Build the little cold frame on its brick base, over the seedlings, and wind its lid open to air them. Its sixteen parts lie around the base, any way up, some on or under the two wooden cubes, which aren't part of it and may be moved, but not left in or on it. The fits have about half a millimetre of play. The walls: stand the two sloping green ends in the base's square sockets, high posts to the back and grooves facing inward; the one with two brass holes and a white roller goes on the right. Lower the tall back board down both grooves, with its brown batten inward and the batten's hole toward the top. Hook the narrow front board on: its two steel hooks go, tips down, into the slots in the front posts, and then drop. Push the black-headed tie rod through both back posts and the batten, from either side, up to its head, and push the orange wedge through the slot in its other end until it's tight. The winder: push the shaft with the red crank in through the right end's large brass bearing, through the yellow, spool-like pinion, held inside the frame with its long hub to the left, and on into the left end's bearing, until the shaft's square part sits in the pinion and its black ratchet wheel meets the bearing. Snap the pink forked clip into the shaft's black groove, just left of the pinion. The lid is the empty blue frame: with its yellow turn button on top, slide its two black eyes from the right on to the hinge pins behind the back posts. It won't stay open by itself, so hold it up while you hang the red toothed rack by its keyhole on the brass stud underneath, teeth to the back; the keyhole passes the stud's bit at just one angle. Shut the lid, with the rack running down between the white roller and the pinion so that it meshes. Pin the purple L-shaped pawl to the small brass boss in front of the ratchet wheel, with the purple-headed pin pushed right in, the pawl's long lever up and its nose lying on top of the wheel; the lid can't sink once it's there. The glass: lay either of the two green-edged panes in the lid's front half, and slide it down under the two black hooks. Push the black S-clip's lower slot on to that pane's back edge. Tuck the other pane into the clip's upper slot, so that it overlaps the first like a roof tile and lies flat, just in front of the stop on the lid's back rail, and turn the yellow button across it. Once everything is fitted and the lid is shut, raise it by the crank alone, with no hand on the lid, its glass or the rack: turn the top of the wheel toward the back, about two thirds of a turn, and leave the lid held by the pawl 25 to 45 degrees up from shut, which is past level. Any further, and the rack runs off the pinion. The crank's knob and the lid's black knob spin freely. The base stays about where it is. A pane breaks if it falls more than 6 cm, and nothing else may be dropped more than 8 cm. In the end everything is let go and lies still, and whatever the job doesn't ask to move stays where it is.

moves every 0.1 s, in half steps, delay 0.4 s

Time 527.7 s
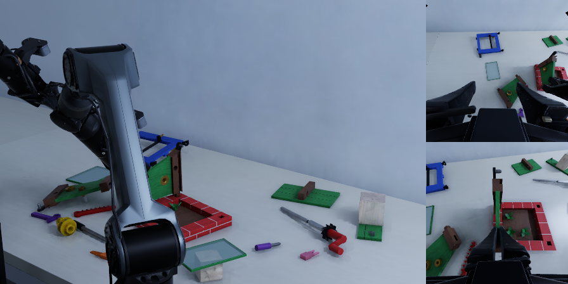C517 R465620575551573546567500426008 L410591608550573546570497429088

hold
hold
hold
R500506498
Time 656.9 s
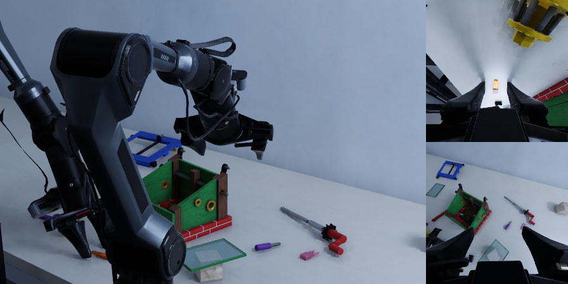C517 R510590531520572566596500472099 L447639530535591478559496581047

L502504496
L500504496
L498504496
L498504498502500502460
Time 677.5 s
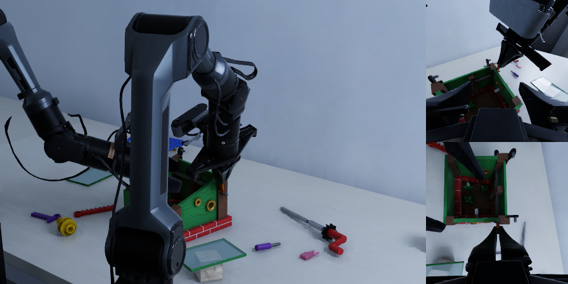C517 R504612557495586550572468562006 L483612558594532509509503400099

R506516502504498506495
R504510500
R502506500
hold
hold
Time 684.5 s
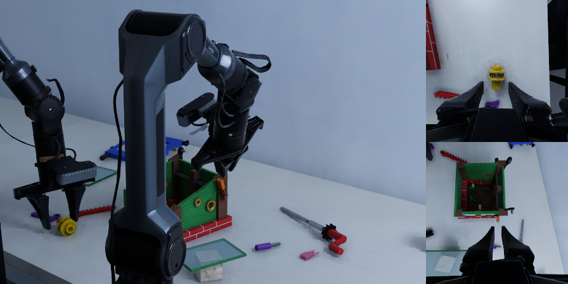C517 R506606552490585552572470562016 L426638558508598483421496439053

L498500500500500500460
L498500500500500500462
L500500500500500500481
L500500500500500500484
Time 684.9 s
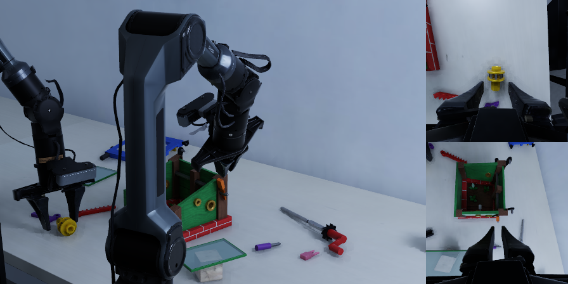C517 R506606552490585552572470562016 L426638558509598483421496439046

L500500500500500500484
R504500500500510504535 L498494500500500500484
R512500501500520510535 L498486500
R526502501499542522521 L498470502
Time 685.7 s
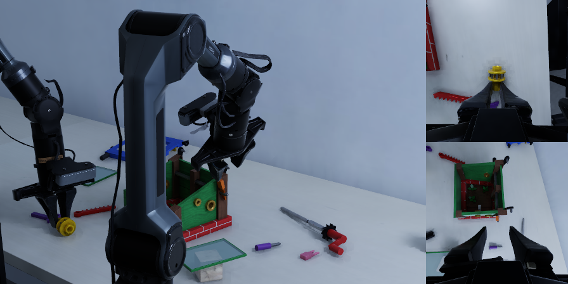C517 R507606552491585553577472558049 L426638558509598483421497439016

R564518503499602560500 L585422526515500483490
R564520501499602560500 L615426532519498477490
R564522499499604562500 L635428534523498475490
R564526495501604562500 L645438531523496475490
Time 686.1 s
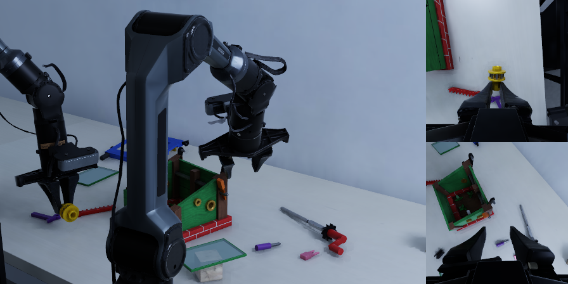C517 R516606551495584554598492520050 L429629559511598485420499440016

R564528493501604562500 L647442527523496477490
R565530491501602560500 L649448523523494477490
R566530491501602560500 L651452519523494475490
R567534489503602560500 L633460514519494477490
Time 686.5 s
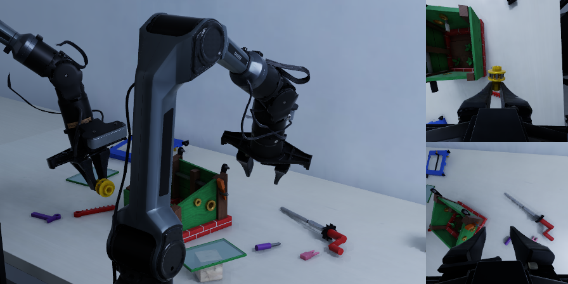C517 R527609550500584555590524464050 L448618563524597495421516440016

R567536487503602560500 L620464510517494479490
R565538483503602560500 L590470506513494483490
R567540481503602560500 L568474505509494486490
R567542479503602560500 L538480506506496492490
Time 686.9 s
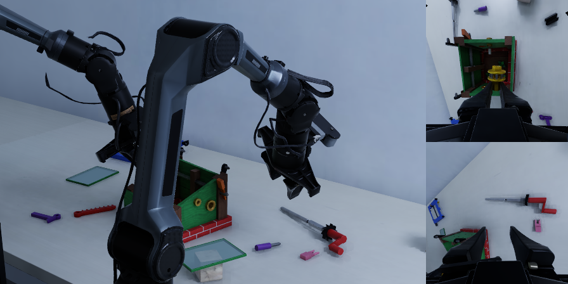C517 R537614547503585553545547424050 L473611566536593507426533442016

R567544477503604560500 L520484507504498494490
R559544477503594554500 L508488504
R551542478504586550500 L506488504
R539532484504564536500 L506488504
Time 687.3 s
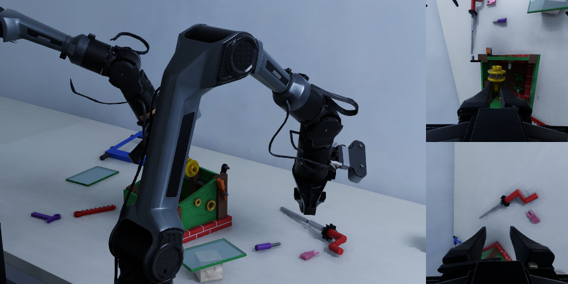C517 R545619544504585552489552415050 L486609567542590513429541443016

R529524489503548526500 L506488504
R516516495501528514500 L506488504
R510510500502514508500 L504490502
R506508502500508504500 L502494502
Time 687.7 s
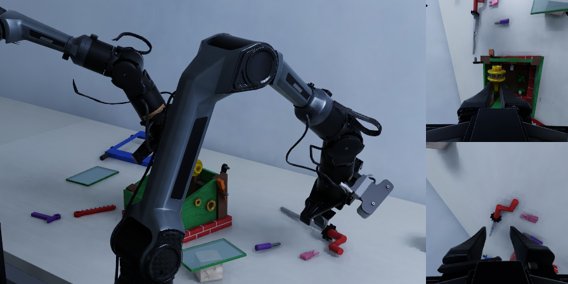C517 R555626539505587550430538440050 L488609567543589514430543443016

R504508502
R500510500
R500510500
R500508500
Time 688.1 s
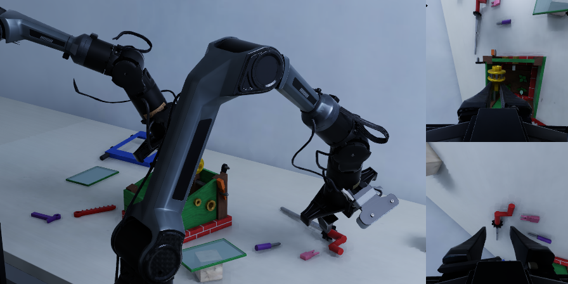C517 R557627538505587550419533451050 L488608567544589515431544443016

R500506500
hold
hold
hold
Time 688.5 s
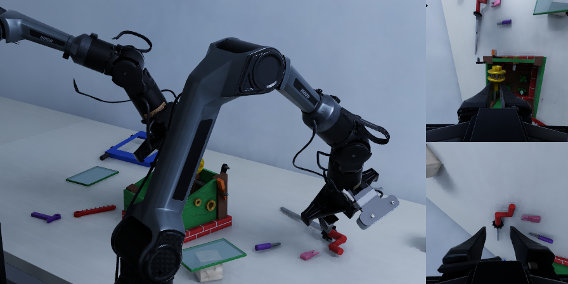C517 R557628538505587550418532453050 L489607568544588515431544443016

hold
R498508506500498500500
R498516510
R499528518
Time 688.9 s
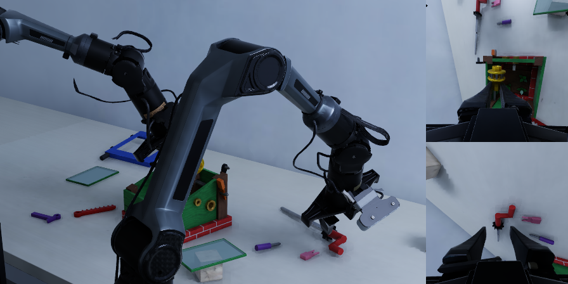C517 R558628538506587549418532453050 L489607568544588515431544443016

R501534526500498496500
R501532526
R503526526
R505514520
R505508516
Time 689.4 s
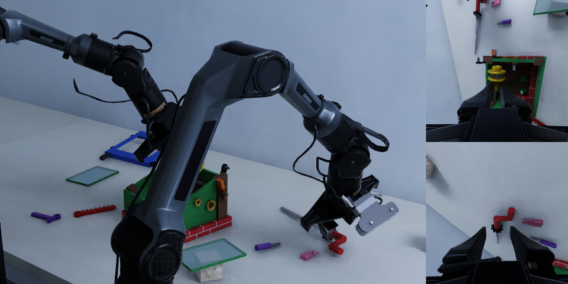C517 R557632539505587549417531454050 L489607568544588515431544443016

R504502510
R504498508
R502496506
R502498506
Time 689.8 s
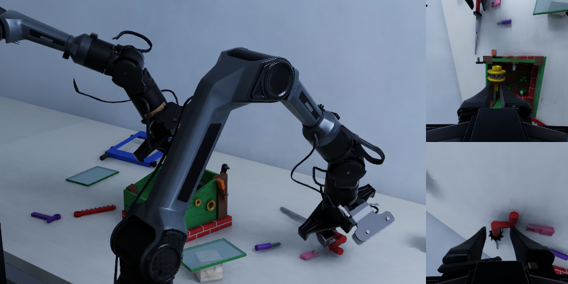C517 R557637542506587549417531454050 L489607568544588515431544443016

R502498506
R502498506
R500498504
hold
R500498500500500500460
R500498500500500500460
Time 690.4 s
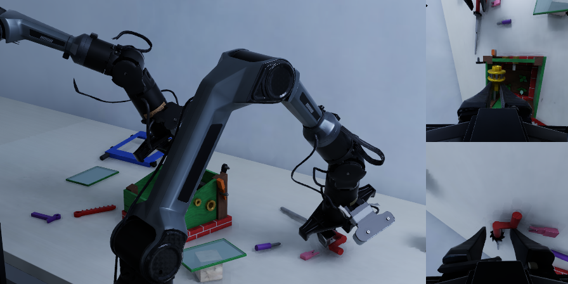C517 R558637543506587549417532454050 L489607568544588515431544443016

R500498500500500500465
R500498500500500500484
R500500500500500500486
R500500500500500500486
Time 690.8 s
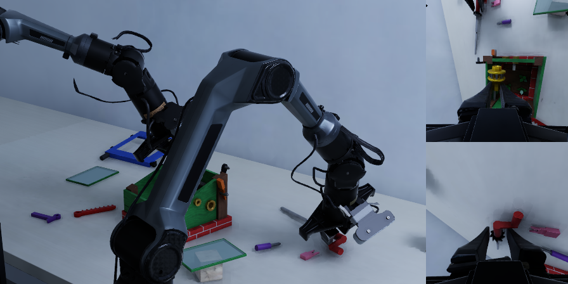C517 R558637543506587549418533453036 L489607568544588515431544443016

R500490500502500500486 L498508502498498504490
R500482500 L496514504496498506490
R498464498 L494526506496498508490
R500446498 L496538506494498510490
R497430476500500498490 L498550506494496508490
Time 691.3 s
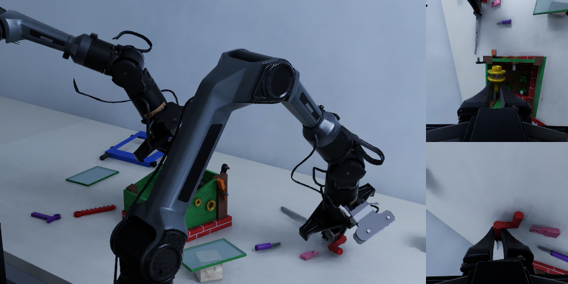C517 R558637543506587549418533453015 L489607568544589515431544443016

R492424456500498494490 L502556506496496508490
R478438417498494492490 L506556504498498506490
R465456384496490492490 L508556502
R440480365496484492490 L512552503
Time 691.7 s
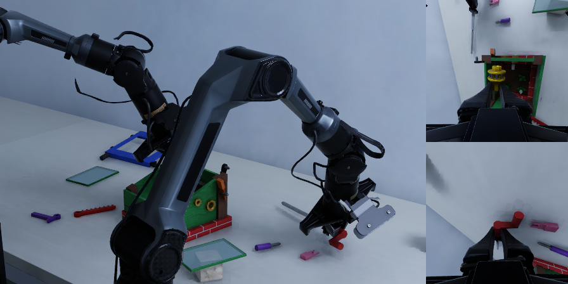C517 R558633543507587550418533453015 L488609568542590514430542442016

R423494362498480492490 L512552503
R407502397508476498490 L510550502
R401508433514472503490 L506548502
R409512484518472509490 L504538502
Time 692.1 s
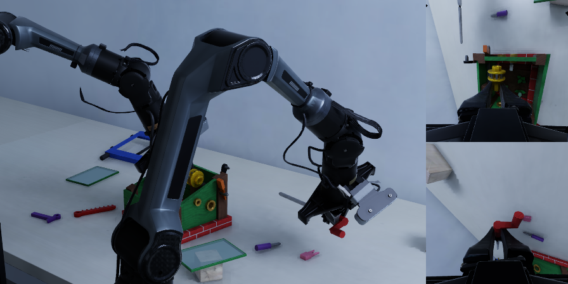C517 R555623530510587549421537451015 L489616568539591513429539442016

R417514516519476511490 L502532502
R440514531516484511490 L502526502
R456516534510490510490 L500522502
R469514525504494508490 L498520502
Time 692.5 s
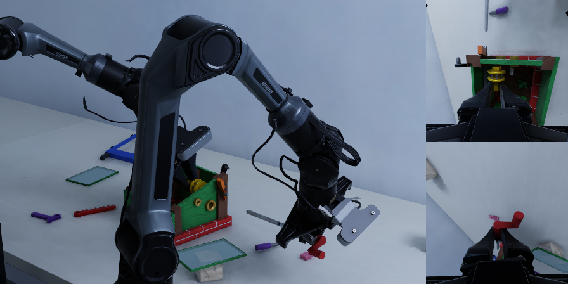C517 R541625514505585552428539442015 L490621568539591513429539441016

R475512517502496508490 L498518502
R482508507 L498518502
R488506501 L498518502
R490504500 L498516502
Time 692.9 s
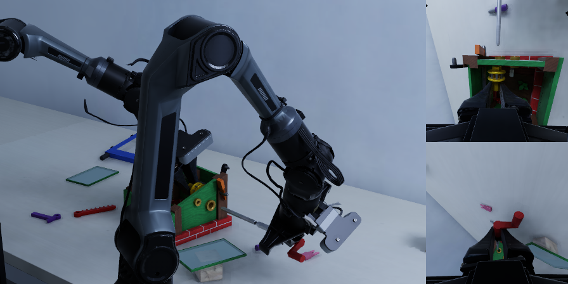C517 R534627518497581558432541439015 L491622568539591513429539441016

R490504498 L500510502
R490504498 L500504502
R490504498
R492504500
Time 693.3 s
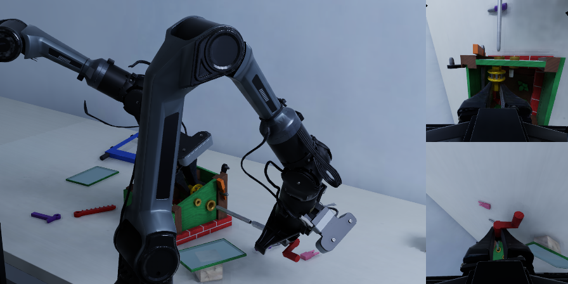C517 R532627519496581558432540439015 L490623568539591513429539441016

R494502500
R496500500
hold
hold
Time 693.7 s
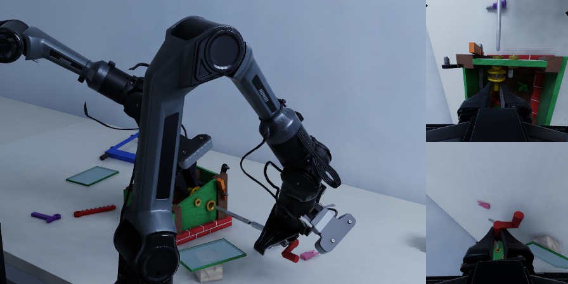C517 R532628519495581558432540439015 L490624568539591513429538441016

R494498506 L502504498
R490498510500502500490 L504510496
R492498508 L506514496
R498498504 L506516494
R506496502 L506510494
R508496500 L504504494
R508496500 L504500494
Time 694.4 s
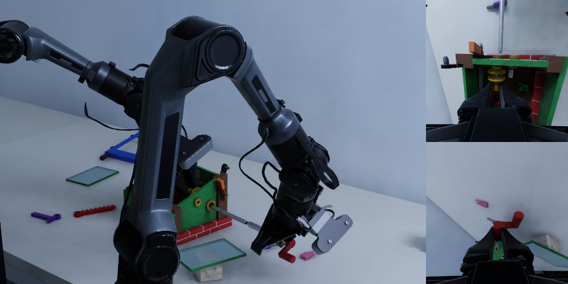C517 R530628520493581558432539438015 L490625569539591513430538440016

R506496500 L504498496
R504496500 L504498496
R504496500 L504498496
L504498496
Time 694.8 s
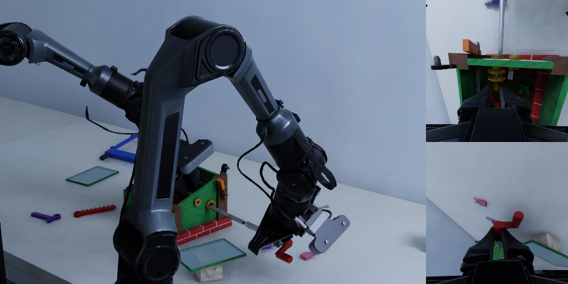C517 R529628520493581558431539438015 L491627569538591513430538440016

L504498496
L502498496
L502498498
hold
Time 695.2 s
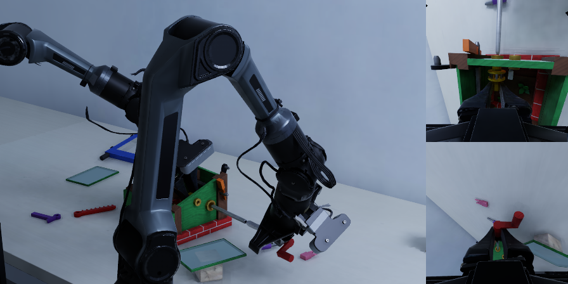C517 R530628520495581558431539439015 L491627569538591513430538440016

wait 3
R498500504
R494500508
R489500512
R487500513
R487500513
R487502511
R492502508
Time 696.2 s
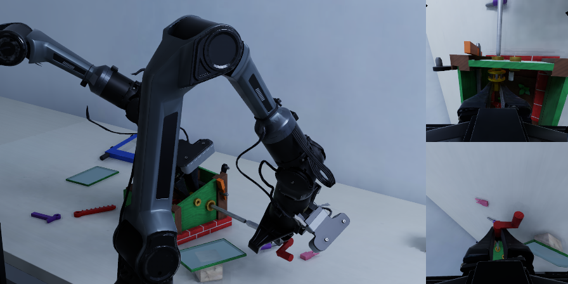C517 R530628521495581558431539439015 L491627569539591513430538440017

R494502504
R496502502
hold
hold
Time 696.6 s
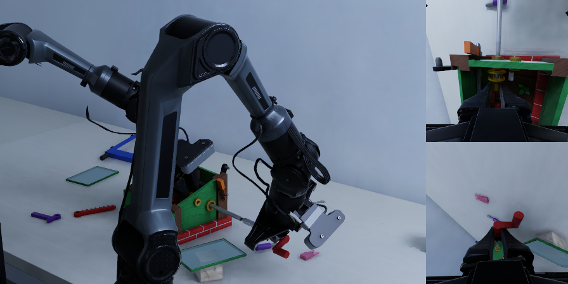C517 R528628523495581558432540439015 L491627569539591513430538440017

hold
R496502502
R494500504
R494500506
R492500508
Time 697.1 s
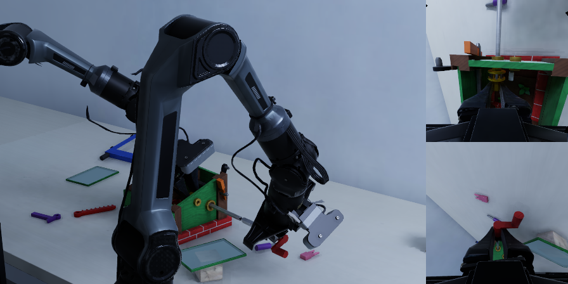C517 R528628523495581558431540439015 L491627569539591513430538440017

R492500508
R492500510
R494500510
R492500510
